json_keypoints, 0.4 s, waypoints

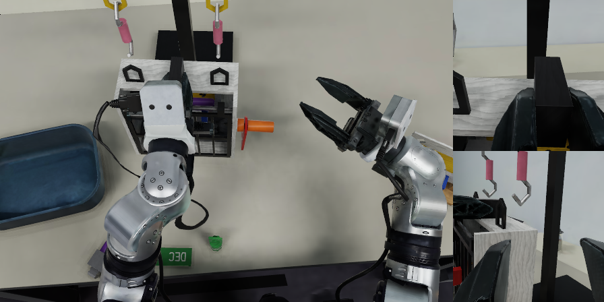R 351 -135 239, 56 78 26, 80 -59 5, 41. L 390 53 237, 99 -10 -11, -10 -100 -1, 16. Camera 64 3 709, 41 -2 -91, -6 -100 0
{"right": {"points": [284.1, -229.2, 207.1, 327.0, -116.9, 237.0, 375.9, -153.0, 240.2]}, "left": {"points": [271.2, 65.1, 249.5, 388.2, 35.5, 236.6, 391.8, 71.2, 236.8]}}

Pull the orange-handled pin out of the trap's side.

{"right": {"points": [281.3, -226.8, 187.6, 330.4, -114.1, 201.5, 374.1, -151.1, 218.7]}, "left": {"points": [284.5, 38.4, 203.8, 403.7, 26.0, 191.9, 404.1, 46.0, 192.0]}}
